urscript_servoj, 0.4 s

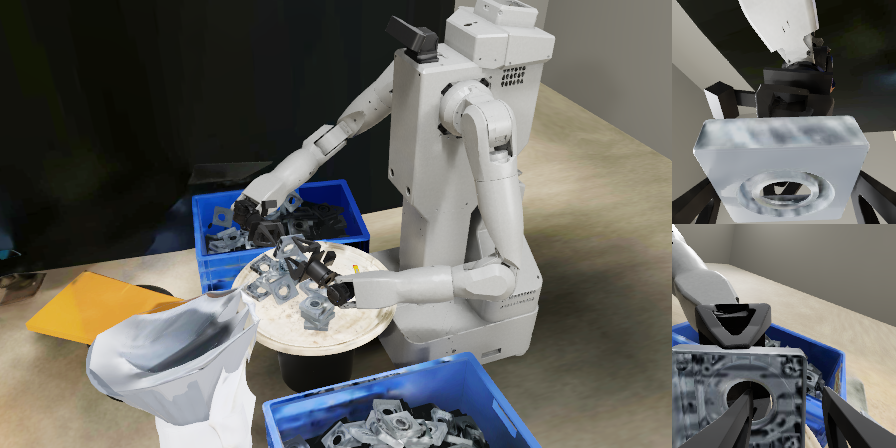R joints -33 -30 51 73 -40 28 76, 533 16 243, -31 95 0, 91 30 29, 43. L joints -3 25 -25 -93 -91 -28 -37, 499 28 223, 46 -84 27, 35 -11 -93, 76. Camera 881 1502 1352, -28 -78 -56, -94 34 0
servoj([-0.5746, -0.5313, 0.8864, 1.2813, -0.7036, 0.4847, 1.3294]) # right
rq_move(135) # right
servoj([-0.0592, 0.4360, -0.4335, -1.6312, -1.5889, -0.4912, -0.6423]) # left
rq_move(40) # left

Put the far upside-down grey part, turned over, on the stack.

servoj([-0.5768, -0.5501, 0.8711, 1.2639, -0.7277, 0.4927, 1.3673]) # right
rq_move(132) # right
servoj([-0.1070, 0.4907, -0.4047, -1.6756, -1.5814, -0.4989, -0.6192]) # left
rq_move(102) # left
